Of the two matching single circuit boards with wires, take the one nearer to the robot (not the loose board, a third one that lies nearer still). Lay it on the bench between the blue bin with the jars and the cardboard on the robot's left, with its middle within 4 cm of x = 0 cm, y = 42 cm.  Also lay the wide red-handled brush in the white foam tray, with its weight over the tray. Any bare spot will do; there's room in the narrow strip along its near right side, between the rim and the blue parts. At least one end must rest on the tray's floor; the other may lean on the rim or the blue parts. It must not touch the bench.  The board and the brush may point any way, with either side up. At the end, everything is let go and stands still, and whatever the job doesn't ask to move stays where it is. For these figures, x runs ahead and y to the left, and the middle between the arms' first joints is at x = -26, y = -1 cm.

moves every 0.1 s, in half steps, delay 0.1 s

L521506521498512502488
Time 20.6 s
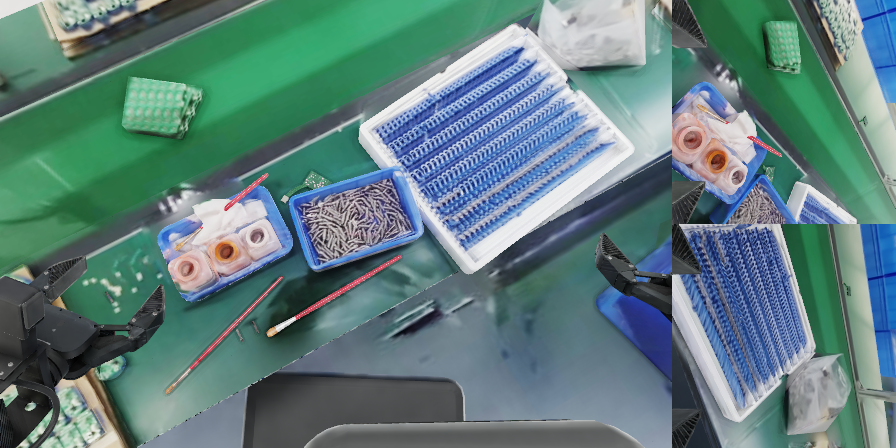C574 R596659294488559580599500515108e578645171 L426661280527561574594500465109e426620152

L540512542496524504488
L549514553496530504475
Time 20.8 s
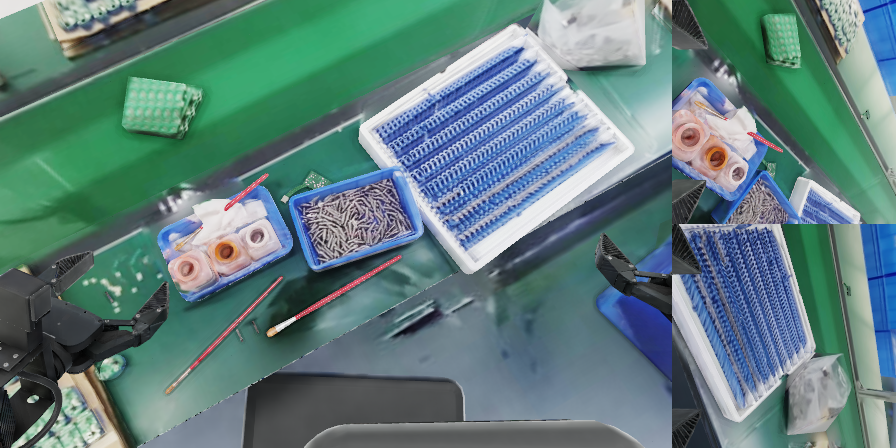C574 R596659294488559580599500515108e578645171 L429662283531563571592500460104e421622155

L551516553494530504480e399516589
L544512542494526502487e418506578
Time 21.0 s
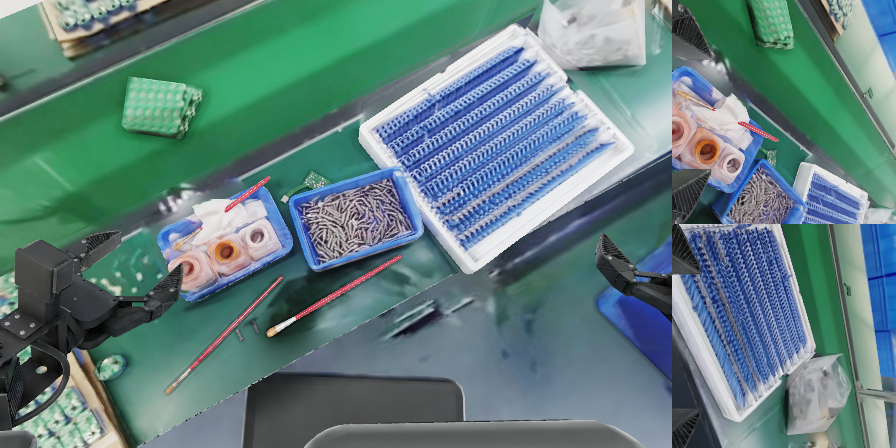C574 R596659294488559580599500515108e578645171 L434663288537565567587500451090e412624163

L540514540496526504480
L548520545494528504483
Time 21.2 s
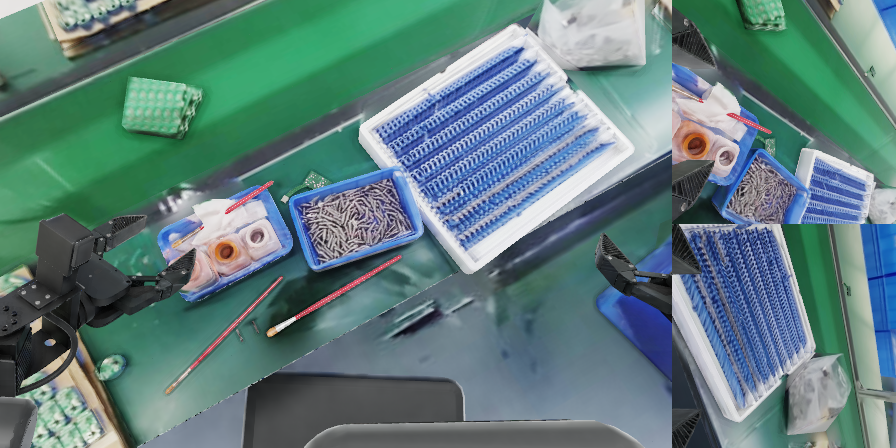C574 R596659294488559580599500515108e578645171 L438665292543566562582500443081e403625172

L544518538496524502488
L542516540498526506492
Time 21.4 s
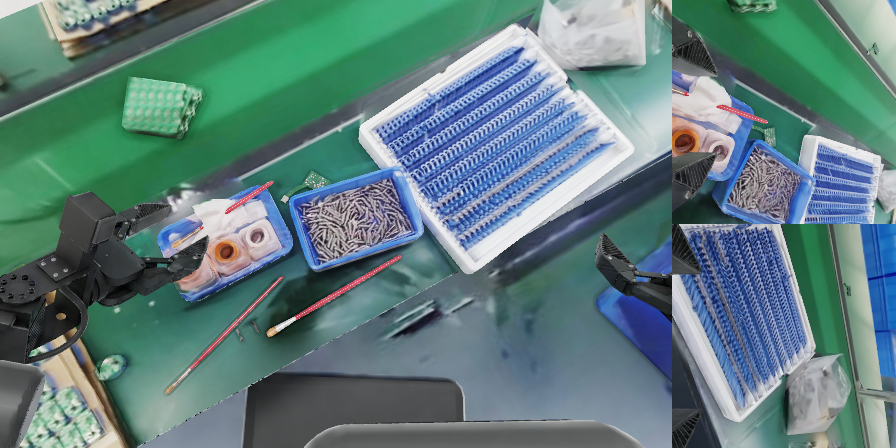C574 R596659294488559580599500515108e578645171 L442667295546568557577500437070e398625179

L548522543496530508495
L540516538498524508500
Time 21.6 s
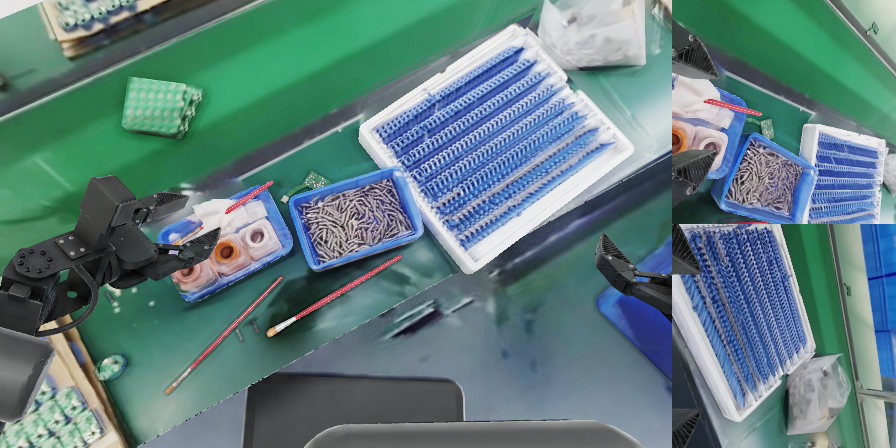C574 R596659294488559580599500515108e578645171 L447669300551570550570501428065e393625190

L542518536498524508495
L548522541496528508500
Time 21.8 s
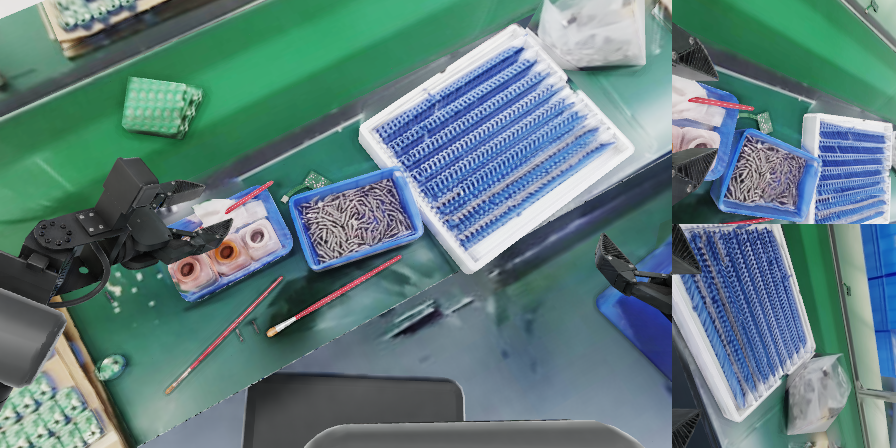C574 R596659294488559580599500515108e578645171 L450670303553571546565502424063e390624197

L538518536498524508500
L540520536498524508500
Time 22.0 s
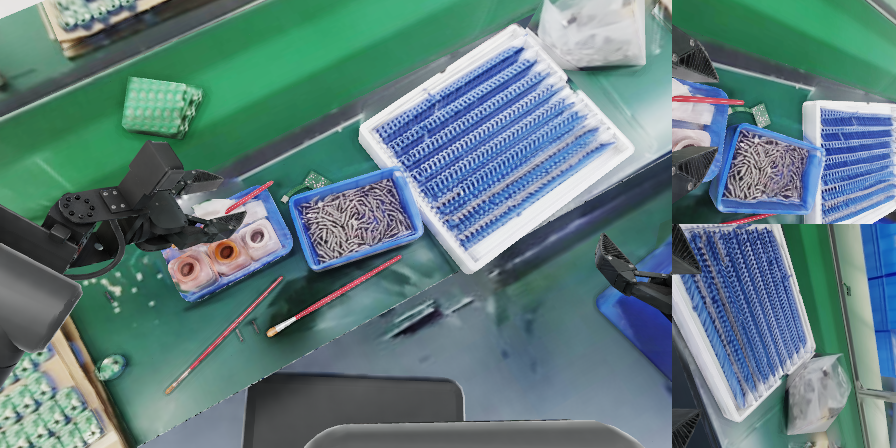C574 R596659294488559580599500515108e578645171 L456673308555574539555502417060e387622209

L548526541495528510500
L538520536498522508500
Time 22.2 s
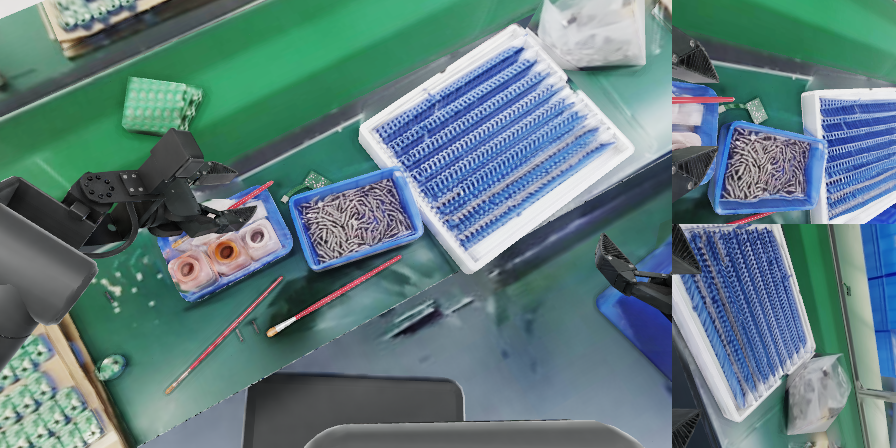C574 R596659294488559580599500515108e578645171 L460676311556576532547502412060e386621218

L540518538500524508494
L546526540498528508494
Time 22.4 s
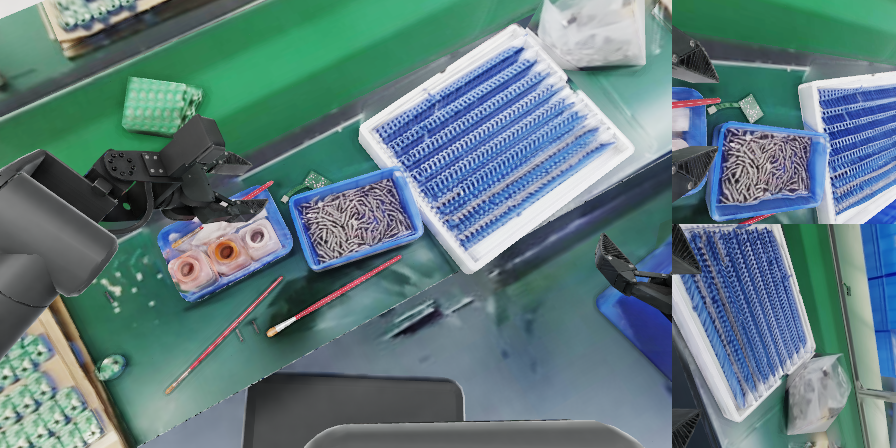C574 R596659294488559580599500515108e578645171 L464678314556578527540503408059e388621226

L542520536498522506495
L542520536498522508495
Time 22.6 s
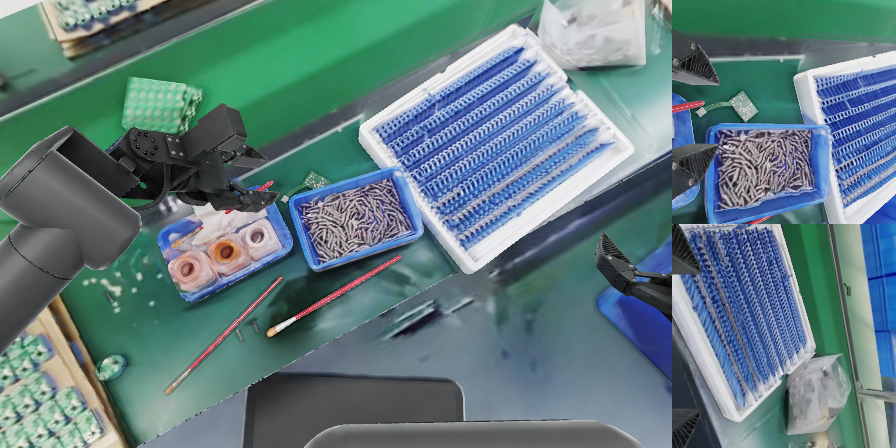C574 R596659294488559580599500515108e578645171 L469681318556580520531503405055e391622234

L548524541497528510500
L542520536498524508500
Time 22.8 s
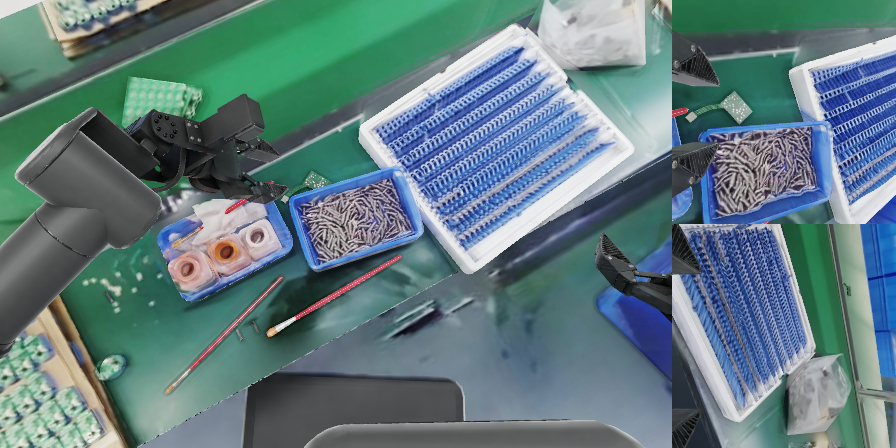C574 R596659294488559580599500515108e578645171 L473684321555582514522502402053e395623241

L538524536498524508495
L536528538498526508500
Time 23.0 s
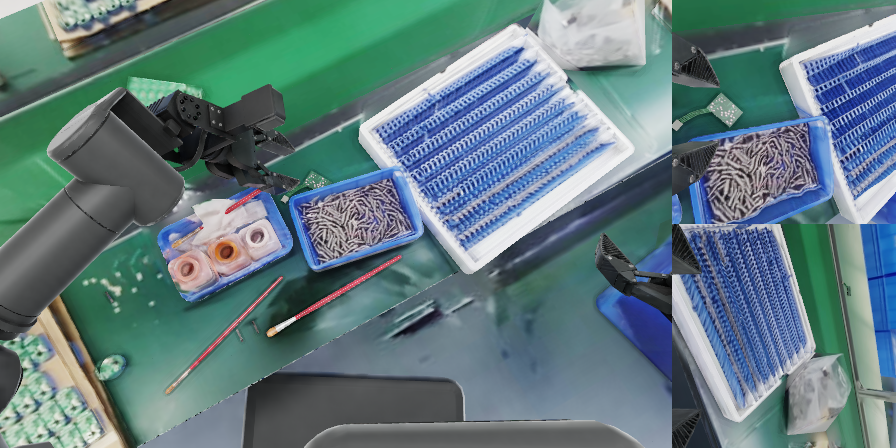C574 R596659294488559580599500515108e578645171 L477686325554584509513502401051e400624248

L534526532498522508500
L523524527498526506500
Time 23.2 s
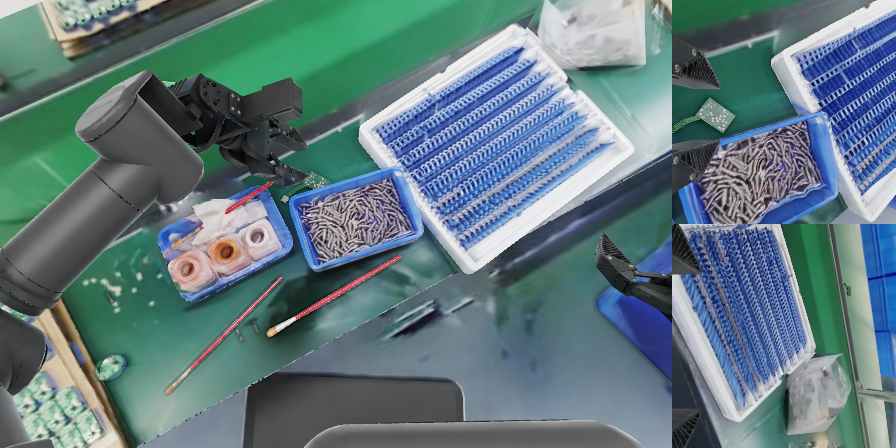C574 R596659294488559580599500515108e578645171 L481689328552585503504501400048e405624254

L517522521498532504500
L505514516500520504500
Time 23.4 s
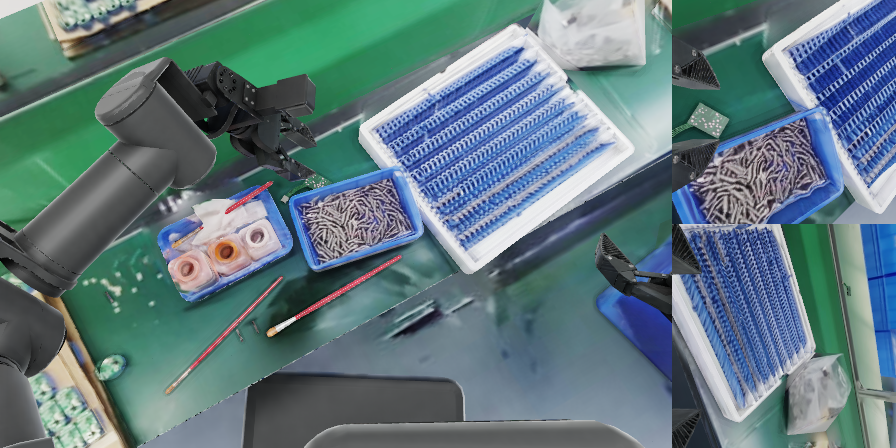C574 R596659294488559580599500515108e578645171 L484691330551586496493500400048e410623258

L505510512502522504500
L505512510502534502500
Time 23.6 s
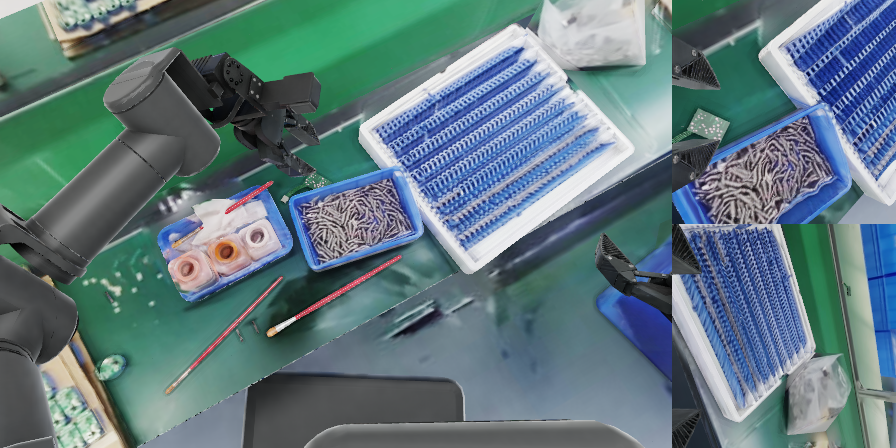C574 R596659294488559580599500515108e578645171 L484693331550587492485500401048e413623261

L505514512500536502500
L499512512500528504500
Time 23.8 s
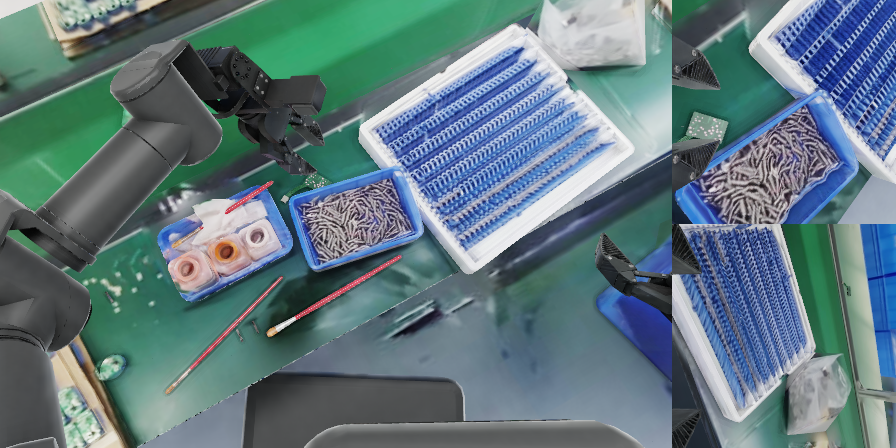C574 R596659294488559580599500515108e578645171 L485694332548587486471500404048e417622265

L501510510500522502500
L500506506500512502500
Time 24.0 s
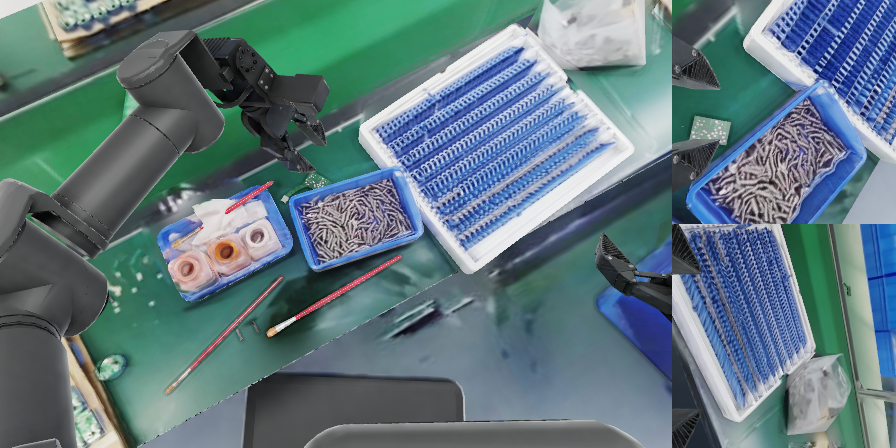C574 R596659294488559580599500515108e578645171 L486695333546587481462500408048e421620268

L498506504500510502500
L500506504502516502500
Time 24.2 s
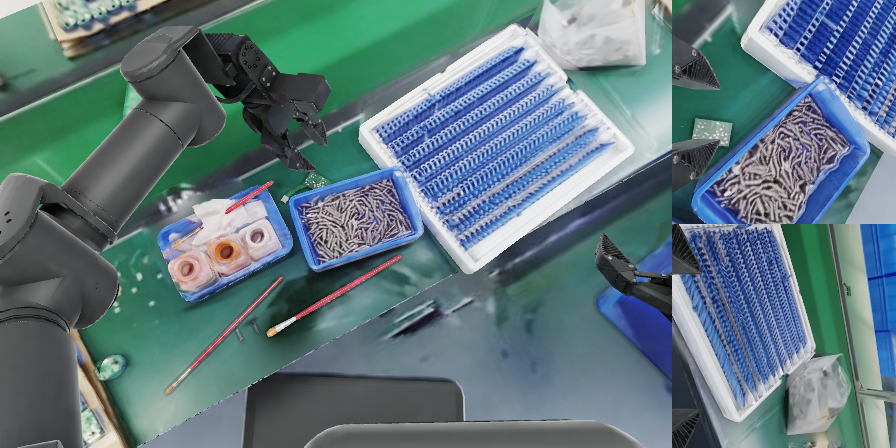C574 R596659294488559580599500515108e578645171 L486696333545587480459500409048e424620269

L500508506502520502500
L500508506500520502500
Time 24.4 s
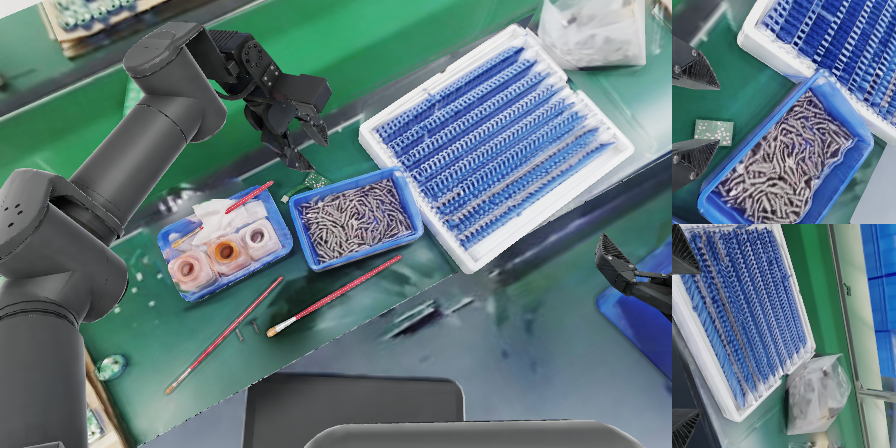C574 R596659294488559580599500515108e578645171 L486697333543588477452500412048e428619272

L498506506500510502500
L498500504
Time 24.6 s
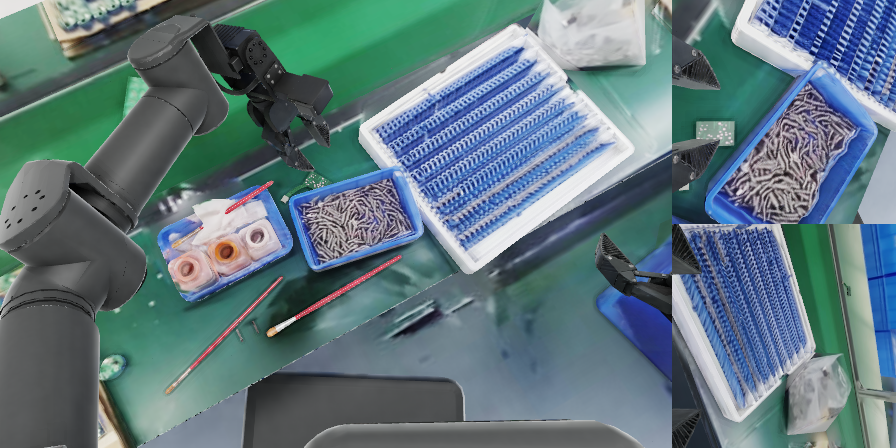C574 R596659294488559580599500515108e578645171 L486697334541588475447500415048e432617274

hold
hold
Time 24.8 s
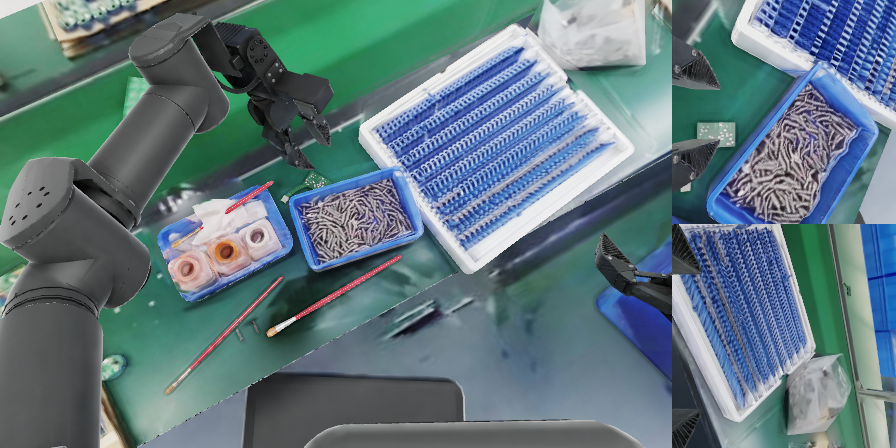C574 R596659294488559580599500515108e578645171 L486697334540588475446500416048e433617274

hold
hold
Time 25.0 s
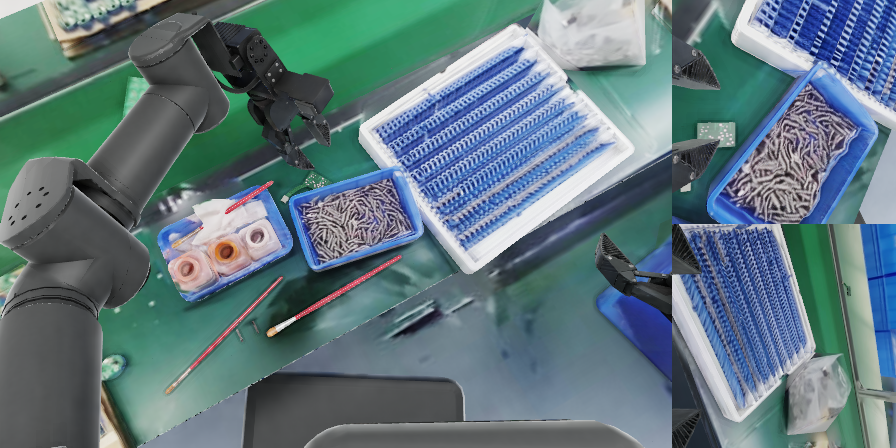C574 R596659294488559580599500515108e578645171 L486697334540588475446500416048e433617274

L491522488498500498493
L483542475498500498493
L488558467496500498493
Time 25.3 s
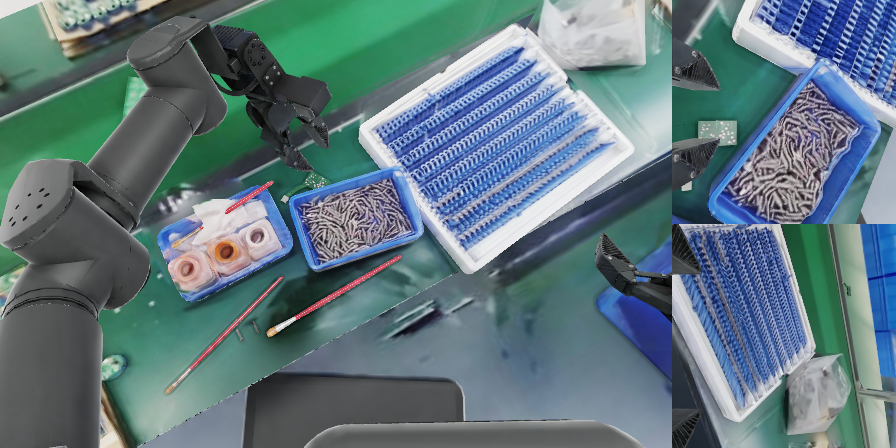C574 R596659294488559580599500515108e578645171 L485700333541588474446500416045e433618274

L498560468
L507544476
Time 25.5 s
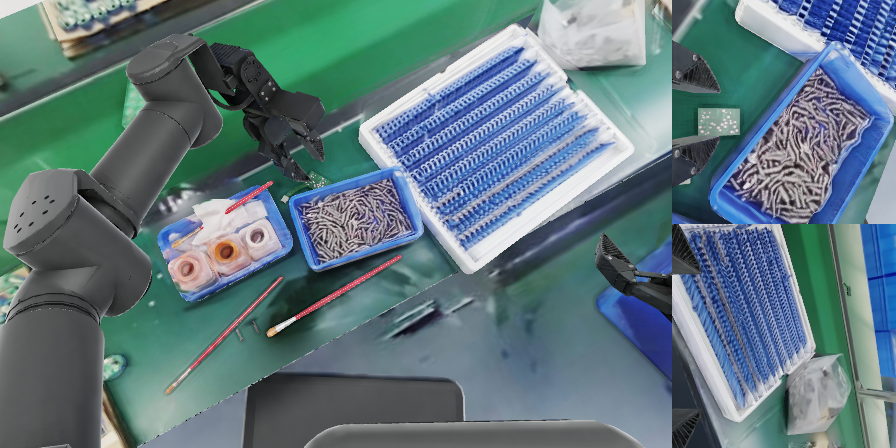C574 R596659294488559580599500515108e578645171 L484705330542587474446500416041e433620273

L509528486
L508516494
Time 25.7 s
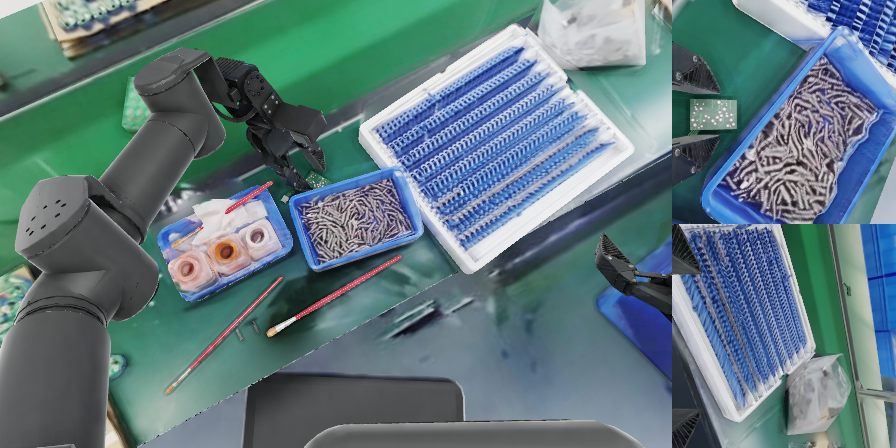C574 R596659294488559580599500515108e578645171 L484709328542587473446500416040e434621272

L506514494
L504508496500500500461
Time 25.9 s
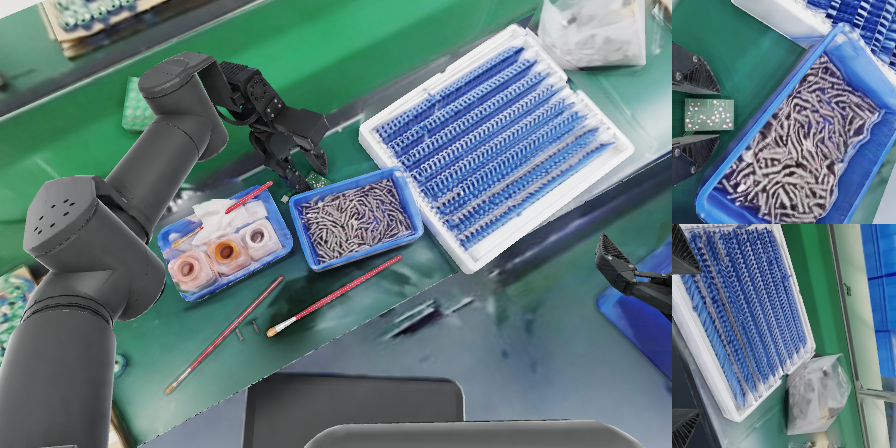C574 R596659294488559580599500515108e578645171 L485711328542587473446500416040e436622272

L504504496500500500461
L502502498500500500472
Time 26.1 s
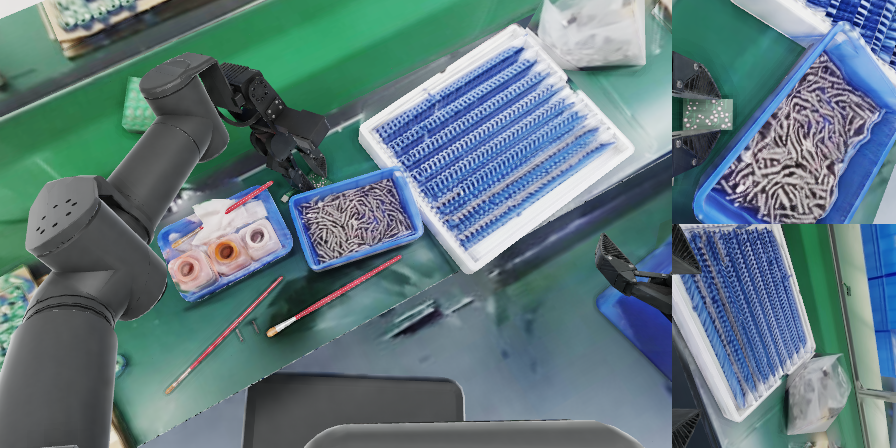C574 R596659294488559580599500515108e578645171 L485711327541587473446500416029e436622272

L500500500500500500472
L500500500500500500472
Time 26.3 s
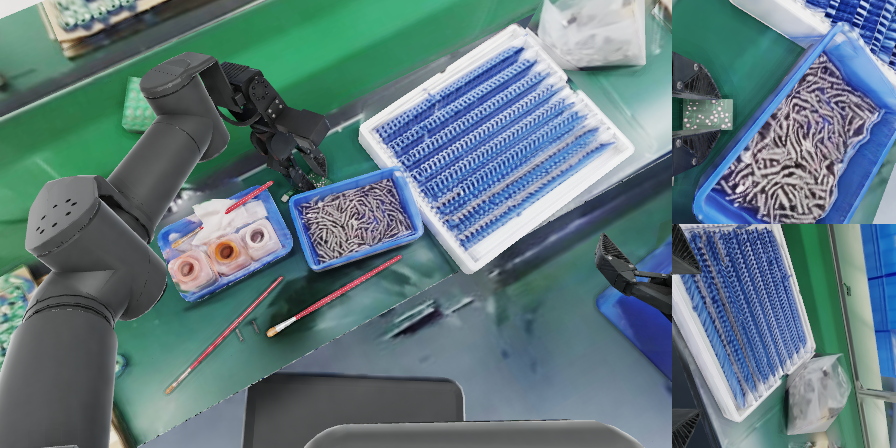C574 R596659294488559580599500515108e578645171 L485711327541587473446500416029e436622272

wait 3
L501474512
L501448522
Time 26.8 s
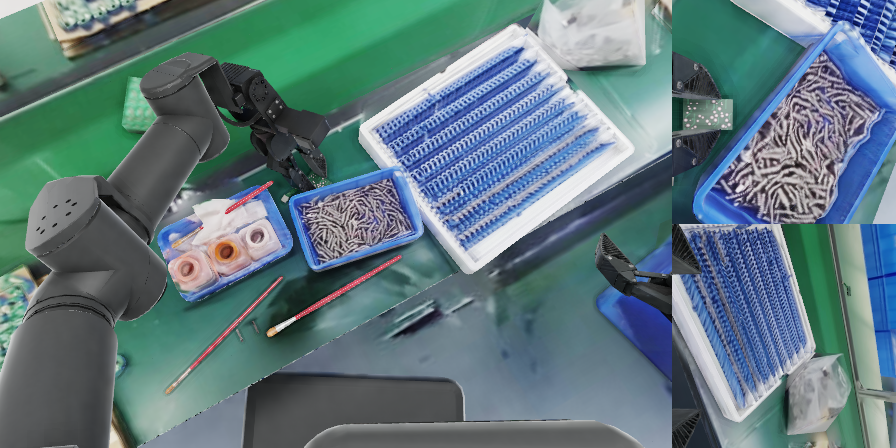C574 R596659294488559580599500515108e578645171 L485711327541587473446499416029e436622272

L503438526502488498490
L503444522502476498490
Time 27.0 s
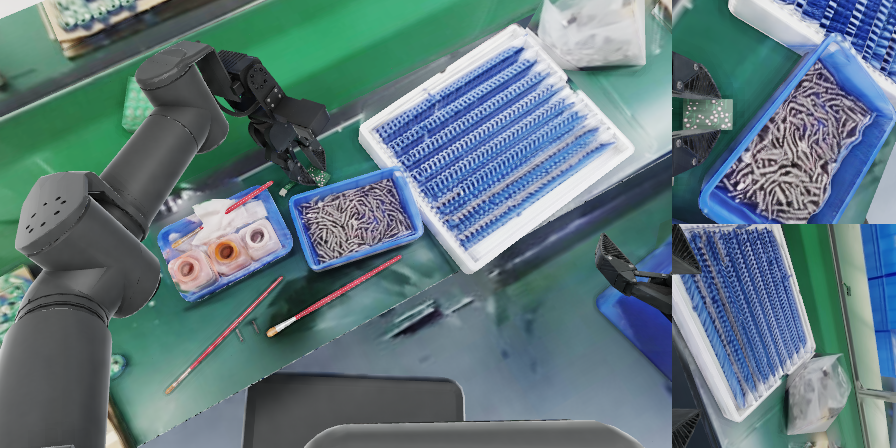C574 R596659294488559580599500515108e578645171 L485705330541587473447499415029e433621272

L500458508500470498490
L504464502500468498490
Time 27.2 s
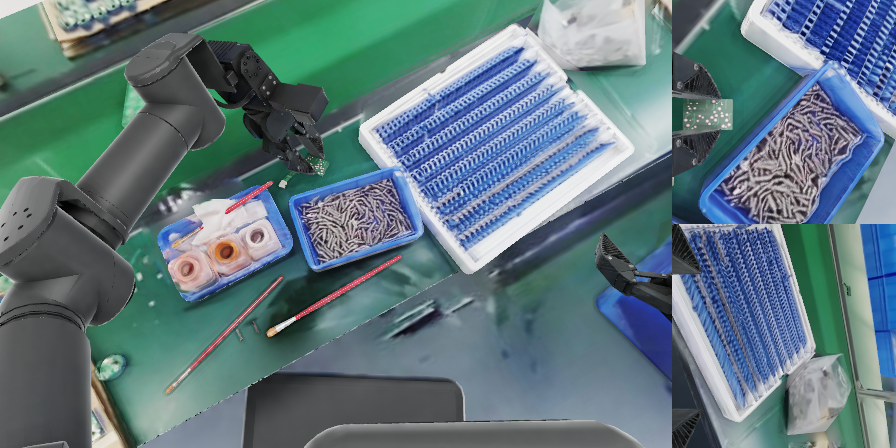C574 R596659294488559580599500515108e578645171 L485700332544587478457499410029e426621270

L500470500500466498490
L500470500500464498490
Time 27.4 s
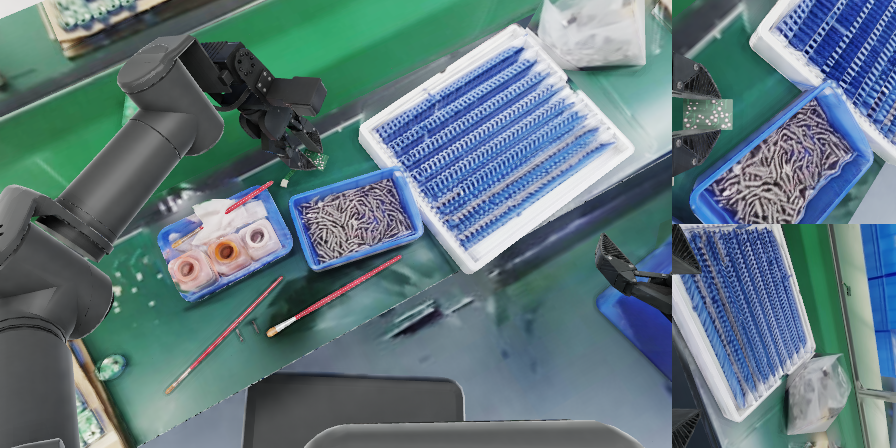C574 R596659294488559580599500515108e578645171 L484696333546587484468499405029e420622266

L498472498500464498490
L498470496500466498490
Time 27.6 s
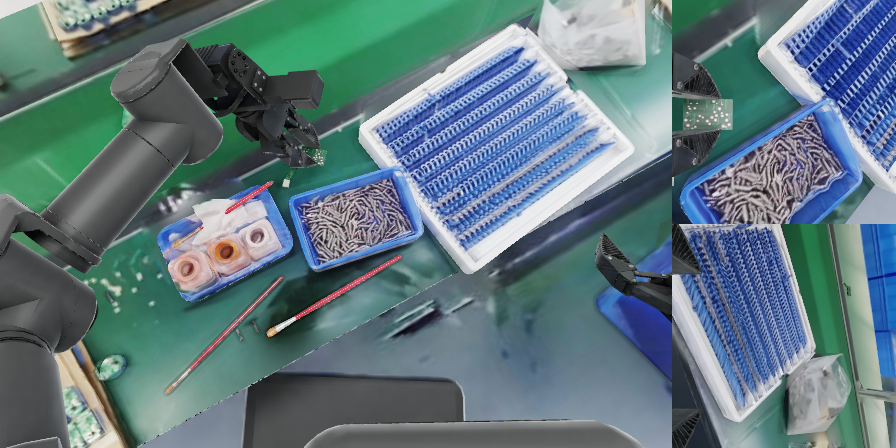C574 R596659294488559580599500515108e578645171 L484693333548587491482500402029e416623263

L494474494500466498490
L492474494500464498490
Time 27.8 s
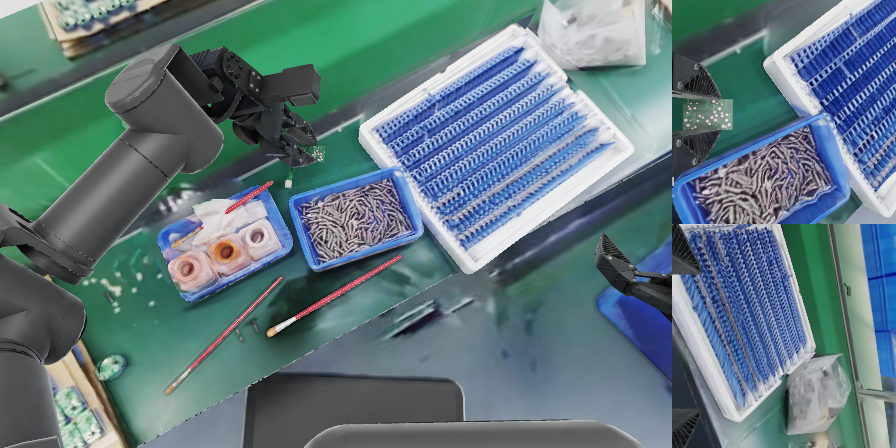C574 R596659294488559580599500515108e578645171 L483691333549587497495500400029e413624260

L477466483500464500490
L463454472500466500490
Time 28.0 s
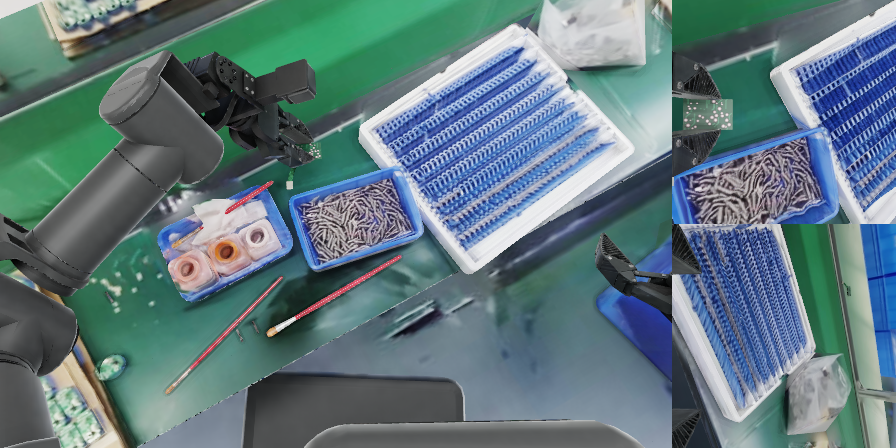C574 R596659294488559580599500515108e578645171 L481688333549587504509500400029e410625256

L452458465500468498490
L450466461500470498490
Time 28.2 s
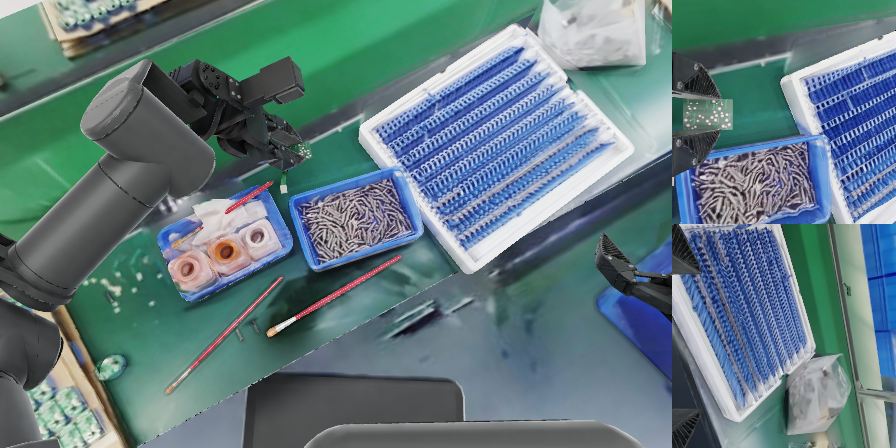C574 R596659294488559580599500515108e578645171 L477683330548587510521500402029e406626252

L458478464500478500490
L460480464500478498490
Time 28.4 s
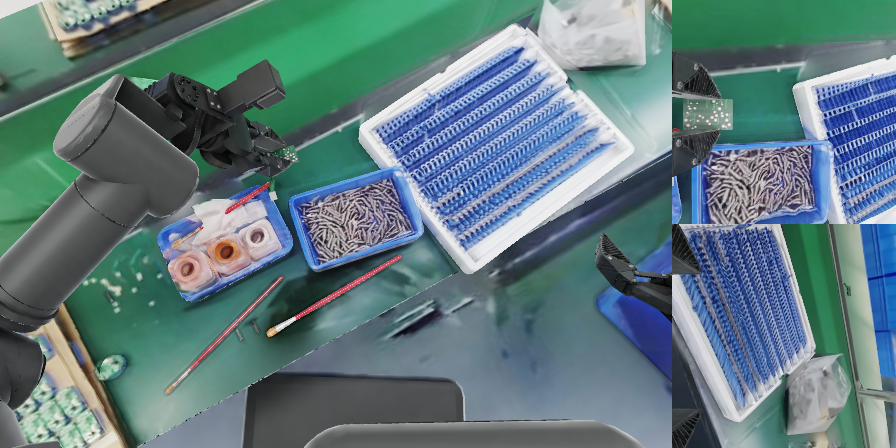C574 R596659294488559580599500515108e578645171 L472680326547587515531500405029e402626247

L450480461500474498490
L454482466500476500490
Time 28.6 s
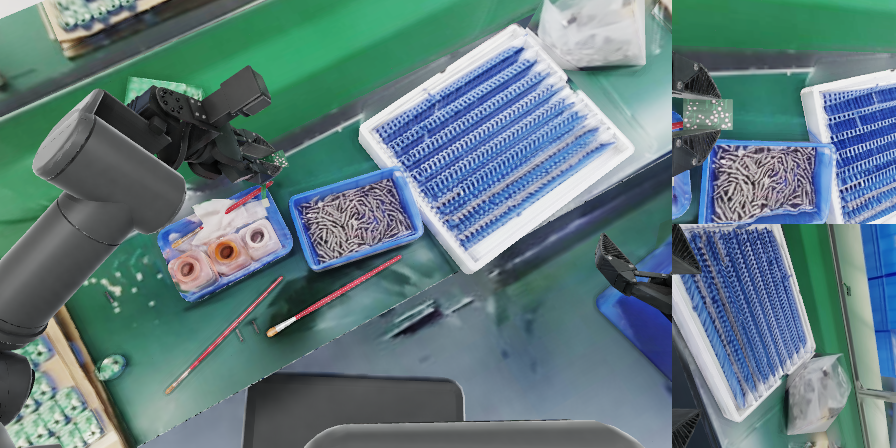C574 R596659294488559580599500515108e578645171 L467678323546587519539500408029e399627243

L454484464500476500490
L448486459500474500490
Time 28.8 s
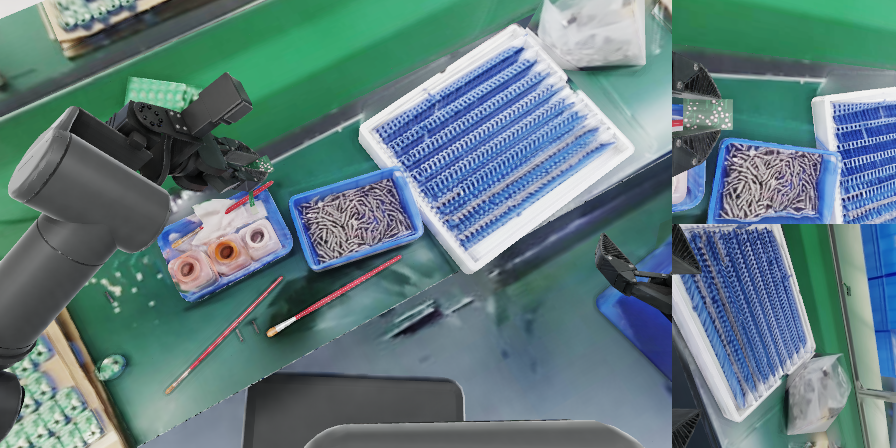C574 R596659294488559580599500515108e578645171 L462676319544587523547500412029e397628238

L454490466498478500490
L454492466498486498490
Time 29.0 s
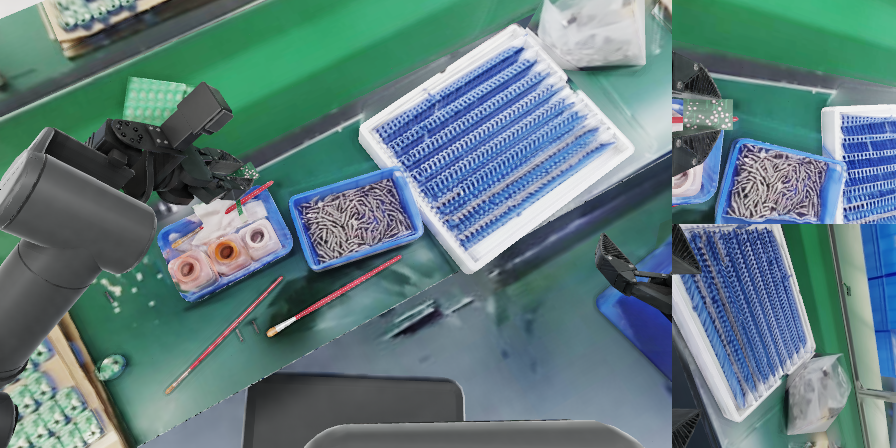C574 R596659294488559580599500515108e578645171 L457675316541587527555500417029e396628232

L444492463500488498490
L440494459500490500490
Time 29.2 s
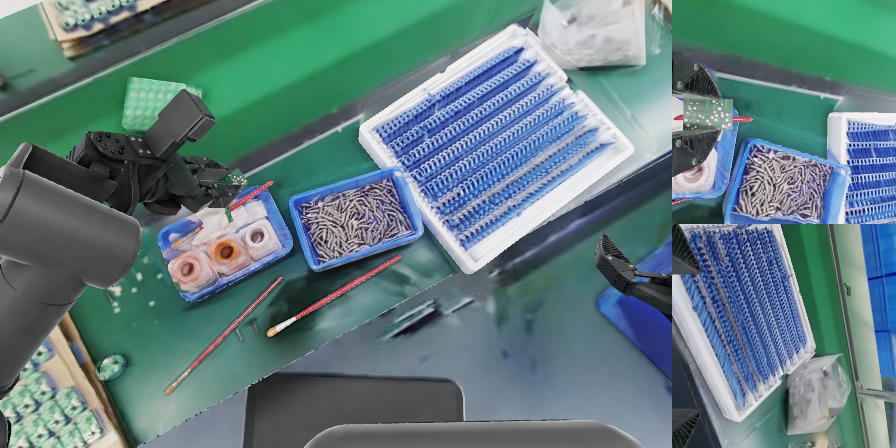C574 R596659294488559580599500515108e578645171 L452674313540587529559499419029e394629227

L442498457500494500490
L440502459500494500490
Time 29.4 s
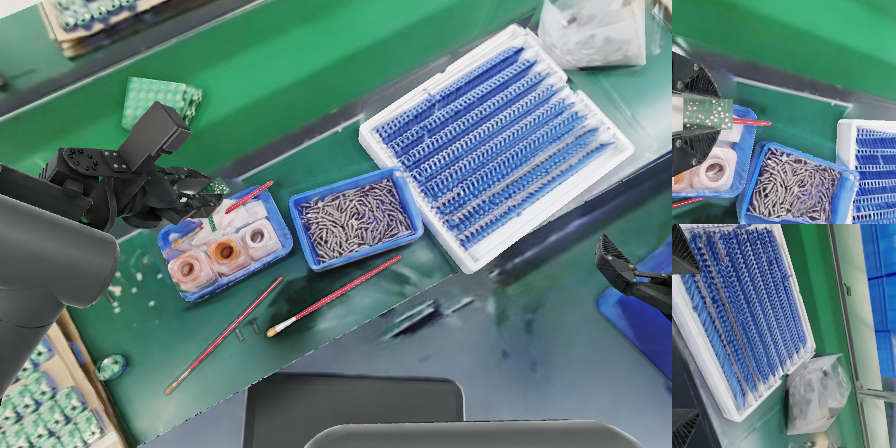C574 R596659294488559580599500515108e578645171 L446673309540587531562500421029e392628221

L436504459498494500490
L461504472
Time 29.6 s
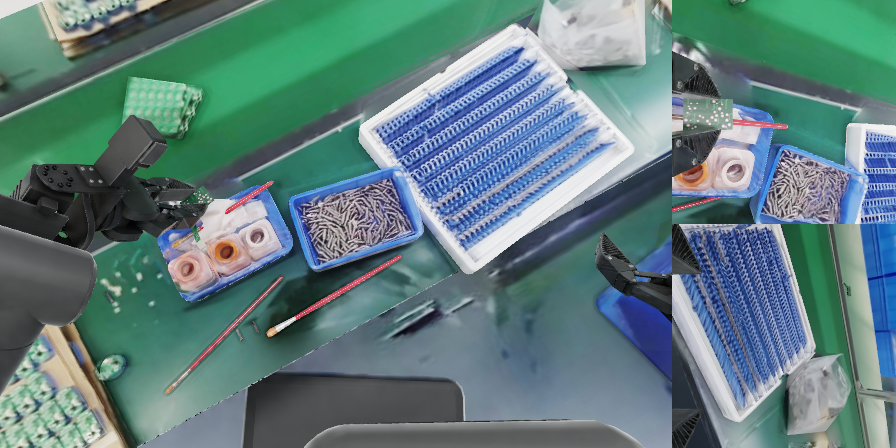C574 R596659294488559580599500515108e578645171 L440673305539587531563500422029e390627214

L459506474500496502490
L450506467
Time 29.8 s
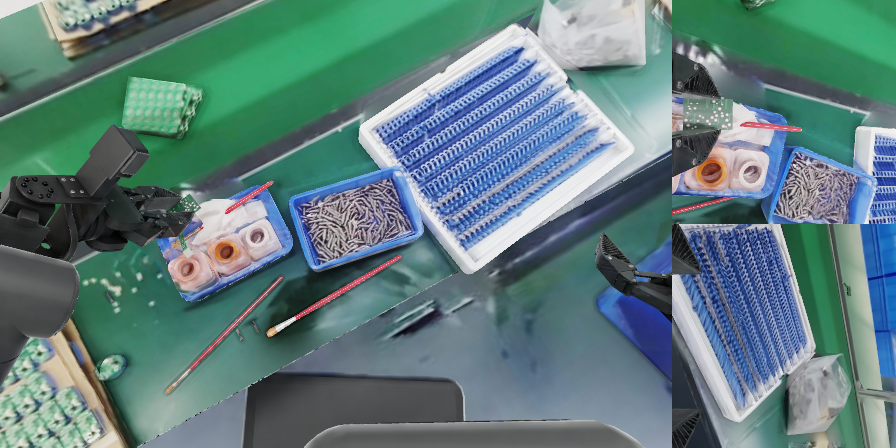C574 R596659294488559580599500515108e578645171 L436673302538587532564500423029e389625208

L436508461498494500490
L457508474
